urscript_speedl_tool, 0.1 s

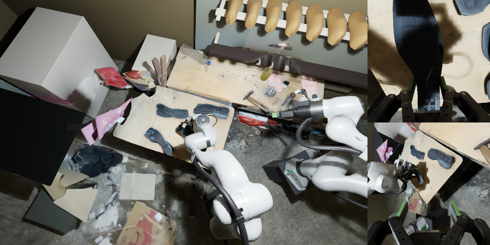R 507 957 264, -70 71 7, 70 65 32, 86. L 105 1257 201, 0 100 -6, 47 5 88, 51. Camera 1349, 0 98 22, 100 0 0

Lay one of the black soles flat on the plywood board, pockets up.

speedl(in_tool([0.000, 0.000, 0.000, 0.00, 0.00, 0.00]), a=5) # right
rq_move(0) # right
speedl(in_tool([-0.079, 0.059, 0.053, -0.03, 0.01, -0.06]), a=5) # left
rq_move(219) # left
